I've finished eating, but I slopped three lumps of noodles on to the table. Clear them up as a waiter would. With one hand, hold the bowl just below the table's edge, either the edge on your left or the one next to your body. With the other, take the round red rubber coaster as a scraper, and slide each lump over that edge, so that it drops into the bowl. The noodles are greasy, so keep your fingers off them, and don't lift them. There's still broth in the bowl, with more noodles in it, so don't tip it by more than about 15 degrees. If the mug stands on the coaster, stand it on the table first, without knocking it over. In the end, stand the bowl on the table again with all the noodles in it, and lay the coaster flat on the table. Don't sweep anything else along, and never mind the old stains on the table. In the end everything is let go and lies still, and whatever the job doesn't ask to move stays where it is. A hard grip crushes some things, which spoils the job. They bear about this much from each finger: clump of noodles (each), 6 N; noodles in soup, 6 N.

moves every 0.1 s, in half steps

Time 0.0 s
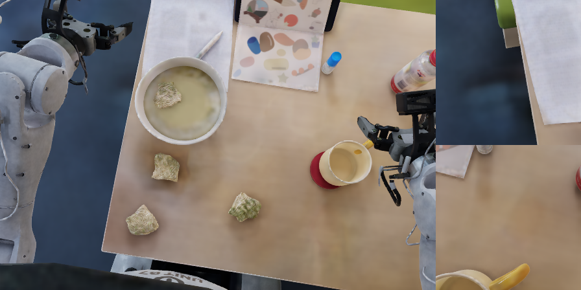C580 R586687301491559580599500511121e590660173 L443678349524558578595501470120e405670229

R492508486492508501500
R485516472486518501500
R466530447475530503500
R454542428466540507500
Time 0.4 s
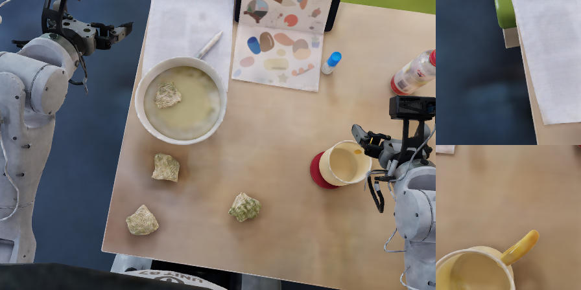C580 R583692292505571571600501491121e588662172 L443678349524558578595501470120e405670229

R444542423464542508500
R445540427464542506500
R455528447472530507500
R467518466483520505500e518492529
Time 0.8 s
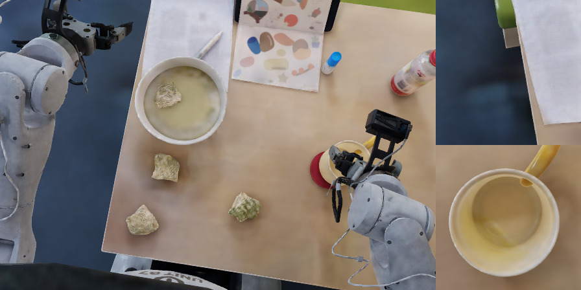C580 R575700278518586549593501463121e588663176 L443678349524558578595501470120e405670229

R487506484491510499500e517490517
R495500498
hold
hold
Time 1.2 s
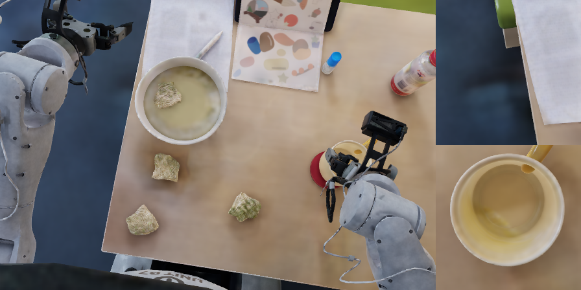C580 R573700277519587546592500461121e590662178 L443678349524558578595501470120e405670229

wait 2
R499510503
R500522504
R498540505
R497554503
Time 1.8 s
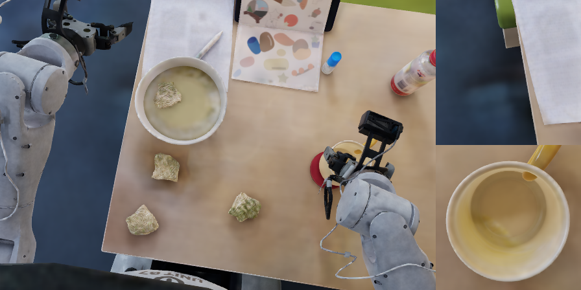C580 R574704279520586547592499462121e588664177 L443678349524558578595501470120e405670229

R495560498
R496558495
R496544495
R496532495e476514488
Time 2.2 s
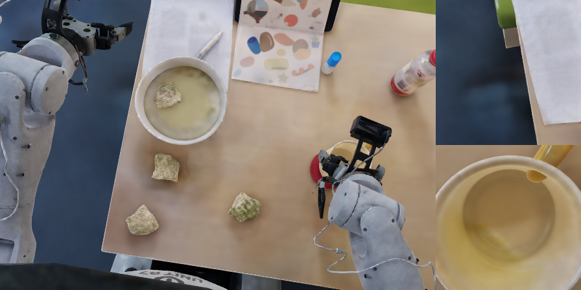C580 R573714279520586546592499461121e584666175 L443678349524558578595501470120e405670229

R497518497499500503460e482512492
R501508497501502502460
R502502499500502500462
R497502499498500501467
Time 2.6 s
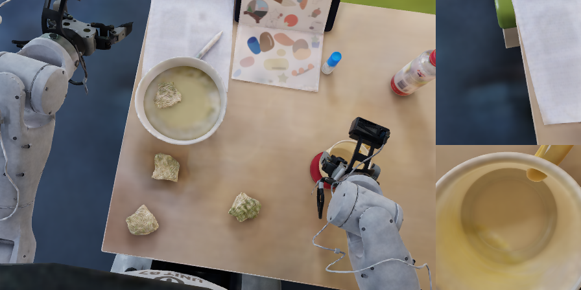C580 R573716279520586546592500461103e582667174 L443678349524558578595501470120e405670229

R497502499498500501467
R499502498501500502467
hold
hold
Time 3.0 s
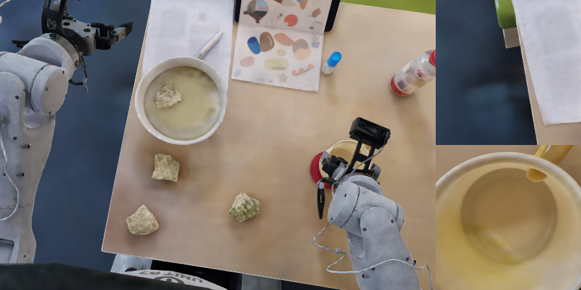C580 R573716279519586547592500461103e582667174 L443678349524558578595501470120e405670229

hold
hold
R499494498
R499486498
R526472505500496500490
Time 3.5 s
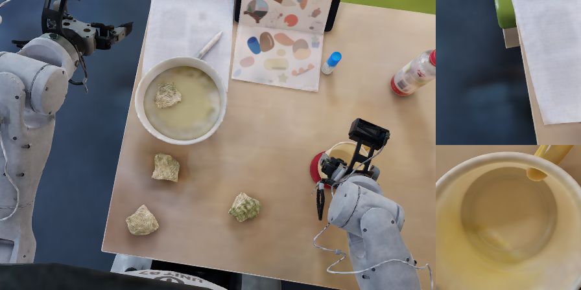C580 R573716278518587545593501462103e583667174 L443678349524558578595501470120e405670229

R553458514501490497490
R592460522505488496490
R614472522504484499490
R630488519503484497490
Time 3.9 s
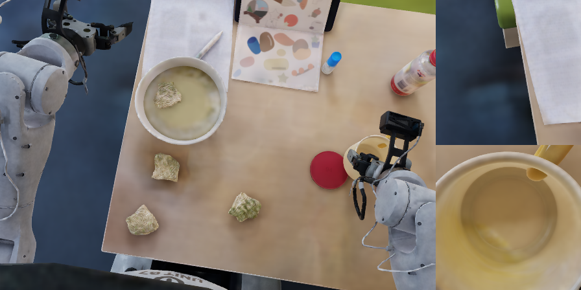C580 R589711281512587547597501474103e589662174 L443678349524558578595501470120e405670229

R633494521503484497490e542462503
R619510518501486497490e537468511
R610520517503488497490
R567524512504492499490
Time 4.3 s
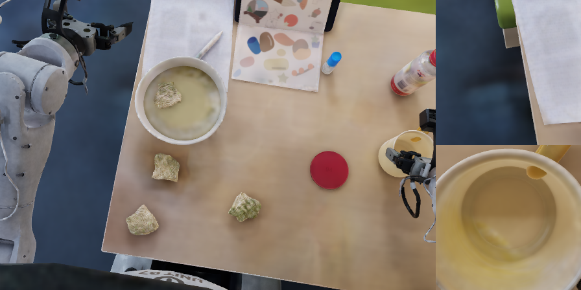C580 R610714284507587549599500486096e595657175 L443678349524558578595501470120e405670229

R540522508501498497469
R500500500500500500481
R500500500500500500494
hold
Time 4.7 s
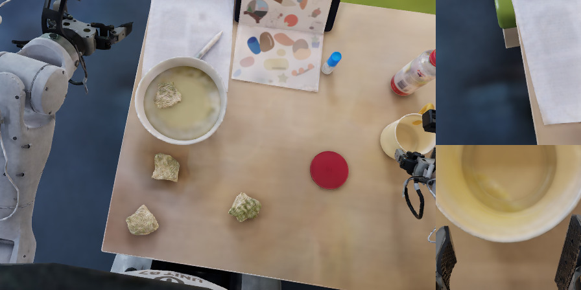C580 R610714283506587549599501486070e595657175 L443678349524558578595501470120e405670229

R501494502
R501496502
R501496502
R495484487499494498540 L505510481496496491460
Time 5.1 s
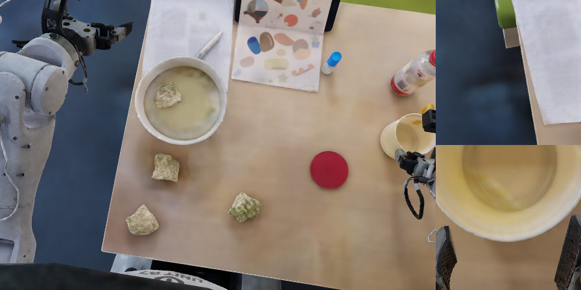C580 R610713282506587548599500487076e595656174 L443678348524558577596499471114e406671228

R488474470496490500540 L510522460492492484460
R468470452490480497527 L517542424484488470460
R451468442488474496508 L525554400479484457460
R423486457486470497500 L524564387477480453460
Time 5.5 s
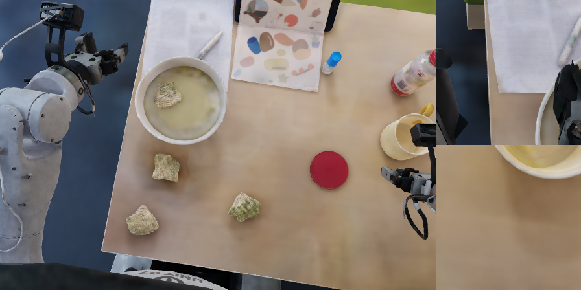C580 R603708274501590543600499499110e596652169 L447685335530560574595478479061e410674216

R403506478486470497500 L524564387477480453469
R392524498486468497500e533472534 L518552409482484464484
R393534512486468497500e534478558 L508538434486488475495
R401542522486468497500 L505516468493494488500
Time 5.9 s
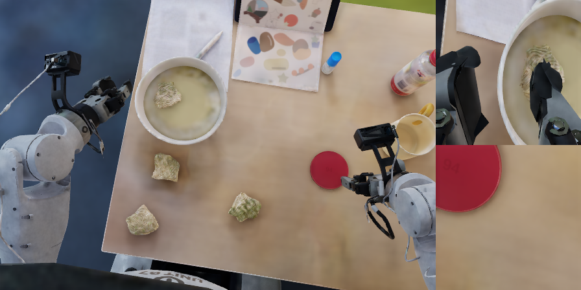C580 R580714272494595531597499524110e601649177 L451695316539560570587451495030e417675196

R407548530487470499500 L500506489
R428536531491478499500
R448524525496484500500e493514552
R476510516497492499500e505496530
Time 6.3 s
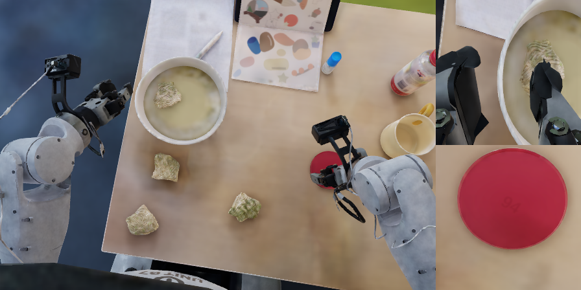C580 R567721276491597523593500538110e598655188 L451696316539561569587450495030e418675195

R496502506
R501498504
hold
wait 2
R504512499490500496500 L505512502
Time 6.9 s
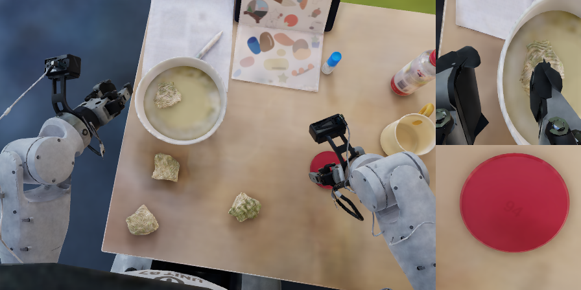C580 R567722276492597521593500538110e598655191 L451696316538560570587450496030e418675195

R507526495479500491500 L509524505
R504538499474500489500 L519542503
R504548499470500488500e486506572 L525550503
R501538502483500494500e500490554 L530552499
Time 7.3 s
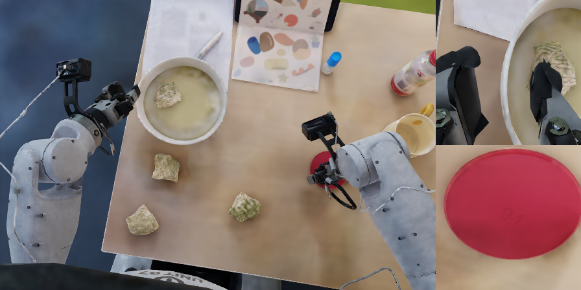C580 R568729274498600503593500538110e595658200 L454702317538560570587450496030e419675194

R504524505494500496500 L529550497
R503512501 L525538497
R498506501e513482512 L517528495
R499502503500500500470e514480509 L510514498500502500469
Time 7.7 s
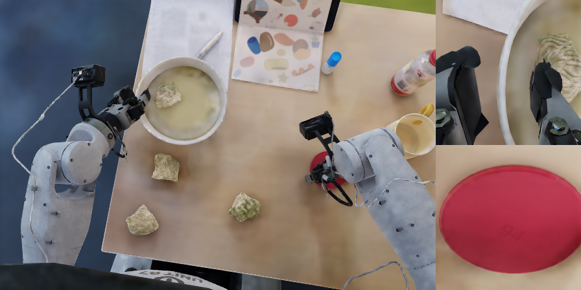C580 R568733275500600500593500537104e596655204 L458710317538560570587450496023e421675194

R507500502501498497470 L504506499500502500469
R503500501502500499481 L502500499500500500483
R500500500500500500493 L500500500500500500494
R498500501500500500493 L502502499500500500494
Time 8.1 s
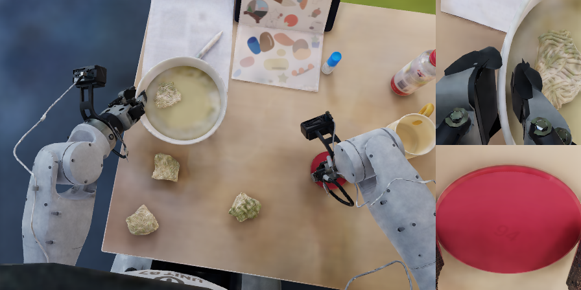C580 R569732275500600501593499538087e597654204 L458710317539560570586450495006e421675194

R498500501500500500493 L500502500500500500494
hold
hold
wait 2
R500488500 L500492500499500498494
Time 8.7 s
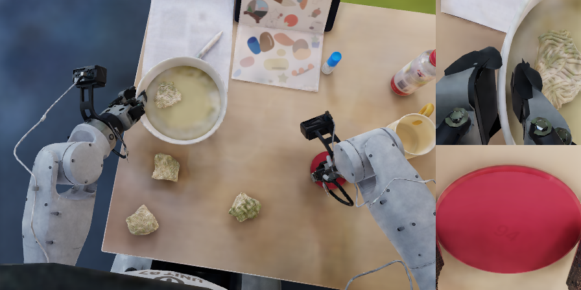C580 R568732275500600501593500538087e597654204 L458710317539560570586450495006e421675194

R500476500 L502482499499500496494
R499454503503498501490 L491458495500500494494
R496440501e530456505 L480436493502500493494
R479446502507490508504e535452501 L454426482504500494494
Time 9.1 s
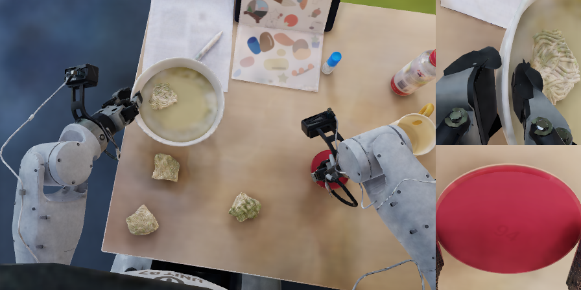C580 R566723275497600502592502539087e601650204 L456704314541561568585447496007e420674192

R465458503514482514500 L432430469505500496493
R445470498516478519490 L410456456
R436476495517474521490 L401476451
R433480494518472523504e517478483 L396490444
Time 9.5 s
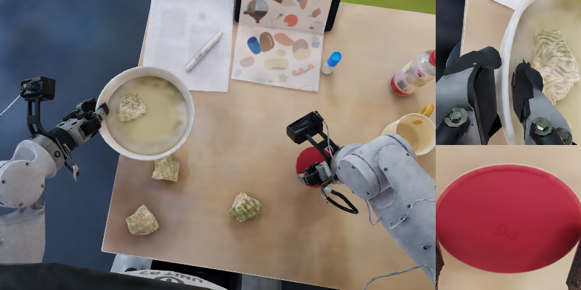C580 R554717275481597513583509555087e604645201 L438697304542559569584445495007e413671182

R434480496518474523500e515480483 L396492444
R436484495519474520490 L394492445
R431486495518474523490 L394492443
R431494493518474523504 L396496444
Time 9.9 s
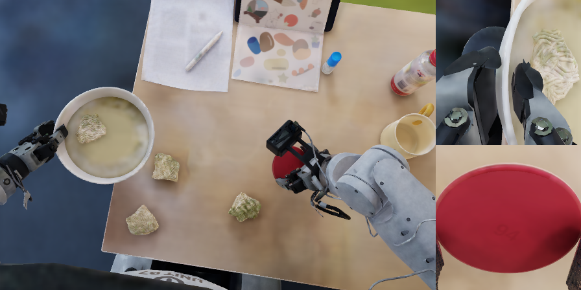C580 R539714275461590521569513572087e606643198 L417697292542559569584445495007e407665172

R431498495518474523500 L400500447
R430502491518474523490 L411528460
R429504494518474523490 L424552472
R431504493518474523504 L439574481
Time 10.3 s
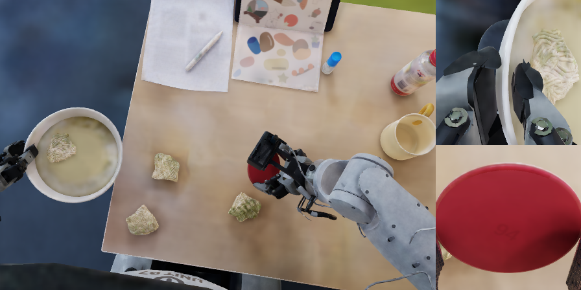C580 R524713275442578523550512586087e604646197 L401706284542559569584446495007e403661168

R429504496518474523500 L444586490
R429504494517474521490 L448592493
R429504494516474524490 L448590495
R429502496516474524504 L458586497
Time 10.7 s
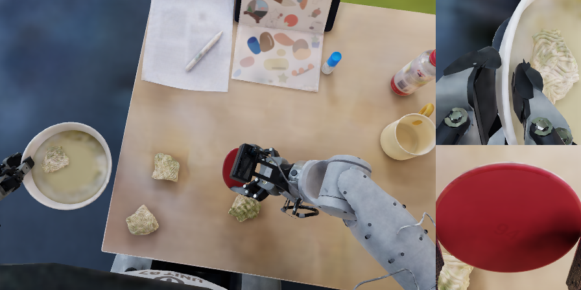C580 R510712274427565520533507594087e600652199 L391724281542560569584446495007e401663171

R430504498518476523500e463542510 L466582501
R428508496514478520490e460542514 L485576506
R429514496511482517490 L497572510
R430522498508490510504 L511562511e488508529
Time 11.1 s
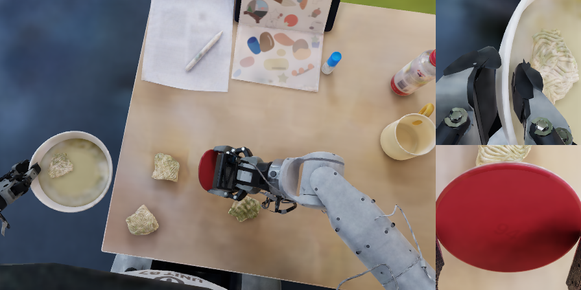C580 R494714274415551514516499599087e592660202 L387744280541560569584446496007e400667179

R433532499 L513554510e484504524
R445526496498498501490 L529532503
R460522497e481510518 L548510501
R483512500500500500504e496498517 L560490504
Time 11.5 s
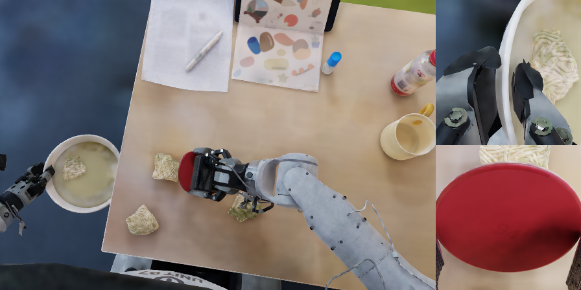C580 R484719273414550513515500599087e586665205 L392751279541560568584446496007e400667181

R496504500 L561486502e516492470
R502502499502500499490 L546486503e505490474
L535488501
R502502499499500498504 L517488506
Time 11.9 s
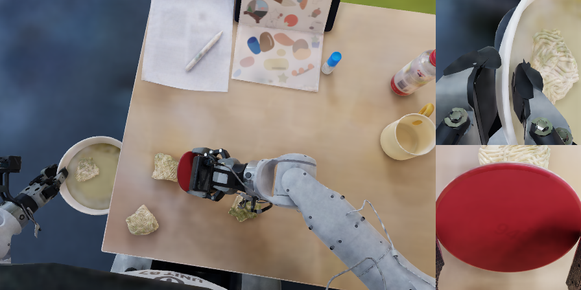C580 R484719273414550514515499599087e586664206 L401750278541560568584446496007e403666177

L507488508
R500500500500500500490 L502490510
L501490508
R500500500500500500504 L501490508
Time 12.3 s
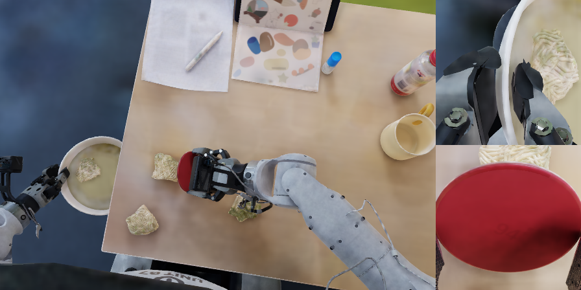C580 R484719273414550513515499599087e586664206 L402750278542560568584446496007e403666176

L502490510
R500500500500500500490 L501492508
L500494506
R500500500500500500504 L501496504
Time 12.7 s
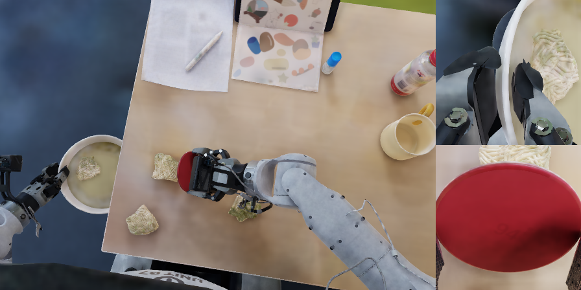C580 R484719273414550513515499599087e586664206 L402749279542559569584446495007e403666176

hold
R500500500500500500490
hold
R500500500500500500504
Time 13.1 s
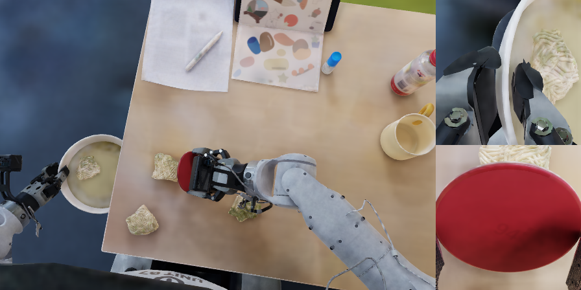C580 R484719273414550513515499599087e586664206 L402749279542559569584446495007e403666176

R487504501 L497498499
R475506503500500500490 L495498498
R454508508 L495500498
R440510511500500500504 L497502497
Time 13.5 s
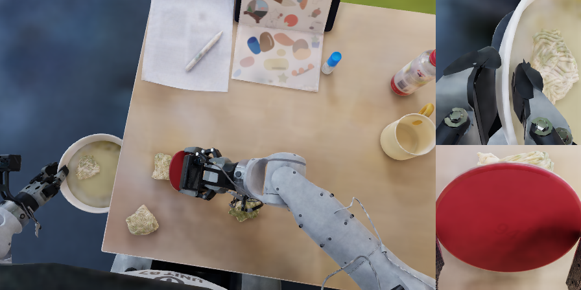C580 R477720274414550513515499599087e581667208 L402748279542558570584446495007e403666176

R433504509 L497504497
R435502511 L497504497e486494497
R435500511 L497502497e483492496
R435500511 L499502496
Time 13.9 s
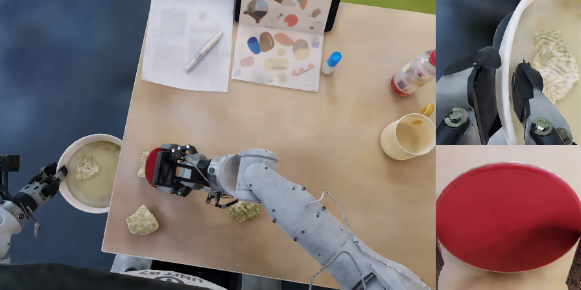C580 R464721276414550513515499599087e572671213 L401749279542559569584446495007e401665176

R435500511
R435498511
R435498511
R435500511500500500490
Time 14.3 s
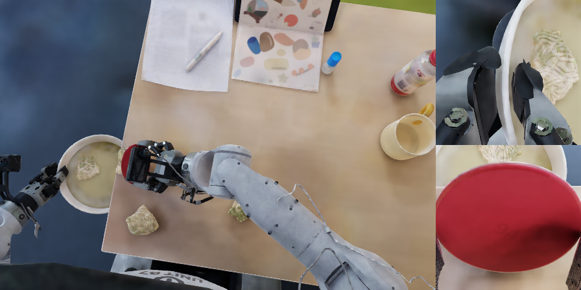C580 R451721278414550513515499599087e562673217 L401749279542559569584446495007e401665176

R435500511500500500504
R437500510
R450496505 Le488494496
R466492501 Le486494497
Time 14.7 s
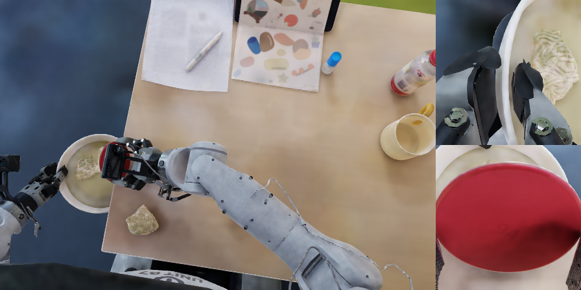C580 R440720279414550513515499599087e554673220 L401749279542559569584446495007e400665176

R502466478 L500500494
R532442455 L501500491
R559442432501500502490 L497498482
R571452418 L496498474
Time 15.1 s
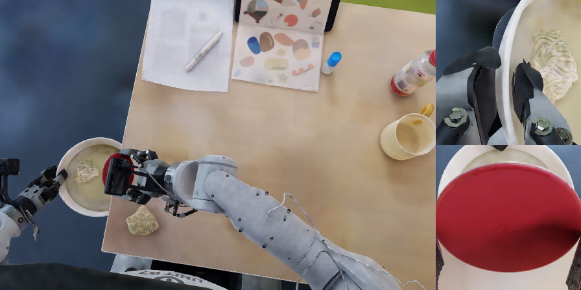C580 R447710269414550514515498599087e564673213 L401749276542559569584446495007e400664174

R581478406498500501504 L496500467
R582492399 L496500467
R580512404499500498490e581474410 L496498467
R575518412e571466418 L493498466e484478476
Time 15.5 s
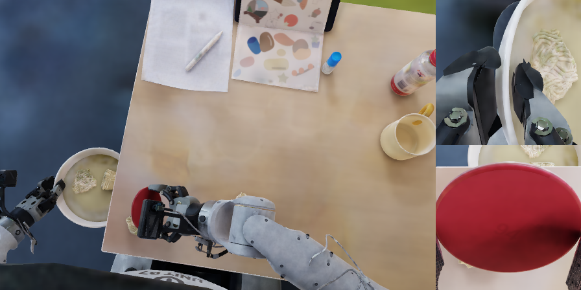C580 R464709250414550513515498599087e581670197 L400749269542559569584446495007e400661170

R552540436498500501504 L495498465e482476477
R535562458 L497500465
R522560474497500499490 L498500473
R517548483 L499500481
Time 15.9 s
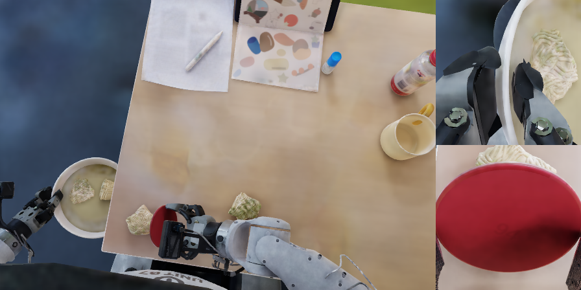C580 R470718243414549513514499599087e586666190 L399749263542559569584446495007e398658167

R508524493499502498504 L499498492
R503510497 Le488492496
Le488492498
hold
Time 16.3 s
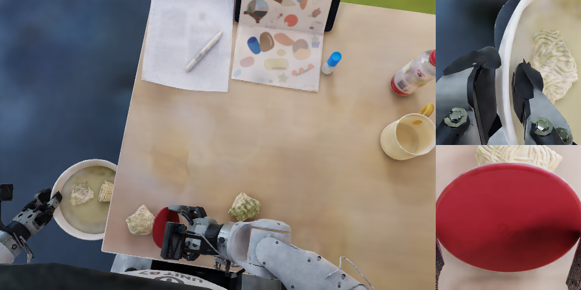C580 R471721242415550514515499599087e586666189 L398749262542559569584446495007e397657166

hold
hold
hold
hold
